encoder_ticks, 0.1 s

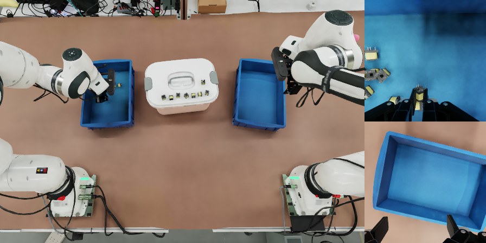R joints 12 -25 7 -150 4 126 -79, 373 -393 240, 1 0 -100, 99 11 1, 90. L joints 0 9 -14 -151 8 160 67, 413 419 41, 0 0 -100, -100 -4 1, 14. Camera -87 23 1040, 35 0 -94, 0 -100 -1
2186,1763,2127,345,2096,3478,1147,90,2042,2148,1894,330,2137,3866,2810,14

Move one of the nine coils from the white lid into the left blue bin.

2186,1763,2127,345,2096,3478,1147,90,2036,2171,1903,346,2151,3869,2785,1
